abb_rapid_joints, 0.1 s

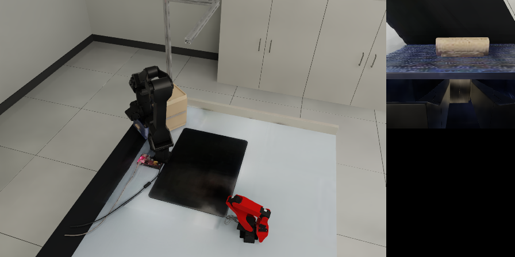R joints 43 78 41 -54 0 -99, 141 131 31, -1 -2 -100, 61 79 -2, 17. Camera -892 -420 986, 73 23 -64, 31 -95 0
MoveAbsJ [43.5,78.2,41.2,-54.3,0.2,-98.9], vmax, fine, tool0;
g_MoveTo 17.1;

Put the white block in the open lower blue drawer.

MoveAbsJ [43.6,78.2,41.2,-54.3,0.2,-98.9], vmax, fine, tool0;
g_MoveTo 10.4;
